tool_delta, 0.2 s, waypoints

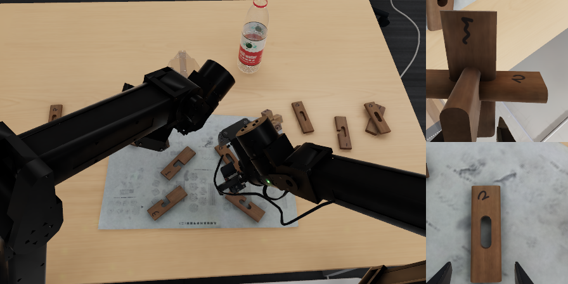R 80 665 291, -28 85 44, 84 0 54, 45. L -109 574 417, -47 59 65, -80 -60 -4, 28. Camera 704, 3 88 47, 100 -3 0

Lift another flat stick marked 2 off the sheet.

R495500510500500499501 L500500500501500500472
